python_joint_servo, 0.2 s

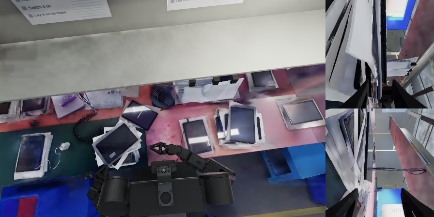R joints -3 24 53 -101 73 -6 -26, 241 68 146, 19 98 0, 0 0 100, 59. L joints -34 -4 42 88 118 -24 -74, 152 368 101, 90 -44 1, -1 2 100, 32. Camera 65 -3 1262, 37 -2 -93, -8 -100 -1
right.servo_j([-0.061, 0.424, 0.930, -1.768, 1.273, -0.113, -0.452])
right.gripper.move(0.059)
left.servo_j([-0.593, -0.074, 0.739, 1.530, 2.065, -0.413, -1.285])
left.gripper.move(0.032)

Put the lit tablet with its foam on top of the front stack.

right.gripper.move(0.060)
left.servo_j([-0.638, -0.095, 0.761, 1.503, 2.117, -0.444, -1.312])
left.gripper.move(0.033)
